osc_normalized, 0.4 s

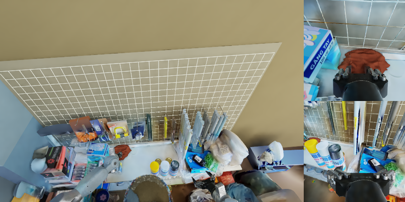R 306 -323 198, 79 23 -56, 29 -96 1, 104. L 594 266 29, 63 4 -78, 8 -100 1, 42. Camera -55 -17 1283, 70 -3 -71, -8 -100 -3

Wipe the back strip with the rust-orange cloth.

[0.000, 0.000, 0.000, 0.000, 0.000, 0.000, -1.00, -0.001, -0.002, -0.002, 0.000, 0.000, 0.000, 1.00]
